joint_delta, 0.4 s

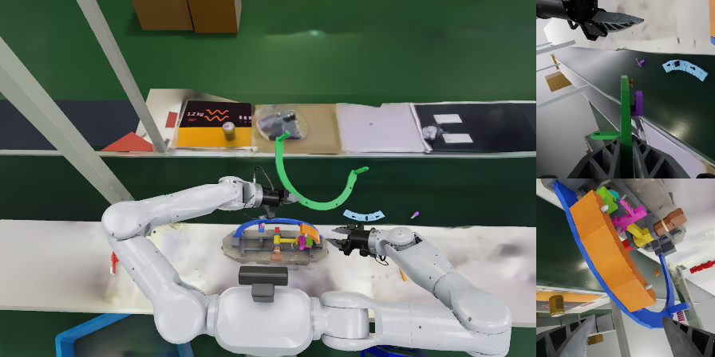R joints 108 -21 -141 -120 -99 3 -42, 311 -221 249, 33 78 -53, -82 51 25, 44. L joints -17 -46 24 -111 16 -17 -3, 404 -99 351, 17 -89 -42, 23 45 -86, 7. Camera -124 -32 1317, 53 4 -85, 3 -100 -2

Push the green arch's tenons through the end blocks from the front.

R479547468544447575497501 L500500500500500500500493
